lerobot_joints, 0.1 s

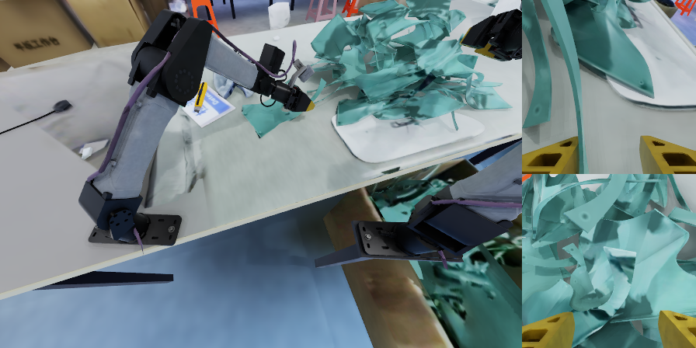R joints -37 112 91 -19 -36 -6, 481 -550 192, 84 10 -53, -8 -95 -30, 53. L joints -34 147 106 3 55 8, 422 -134 42, -8 -93 -36, -92 -7 39, 33. Camera -87 1 415, 52 4 -85, 4 -100 -2
{"right_j1.pos": -36.8, "right_j2.pos": 112.4, "right_j3.pos": 91.0, "right_j4.pos": -19.0, "right_j5.pos": -35.9, "right_j6.pos": -5.8, "right_grip.pos": 56, "left_j1.pos": -33.9, "left_j2.pos": 146.6, "left_j3.pos": 105.7, "left_j4.pos": 2.7, "left_j5.pos": 55.1, "left_j6.pos": 8.4, "left_grip.pos": 35}

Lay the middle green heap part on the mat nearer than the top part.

{"right_j1.pos": -35.7, "right_j2.pos": 113.7, "right_j3.pos": 91.9, "right_j4.pos": -18.2, "right_j5.pos": -34.4, "right_j6.pos": -4.5, "right_grip.pos": 57, "left_j1.pos": -32.6, "left_j2.pos": 145.5, "left_j3.pos": 105.6, "left_j4.pos": 0.9, "left_j5.pos": 55.8, "left_j6.pos": 9.7, "left_grip.pos": 36}
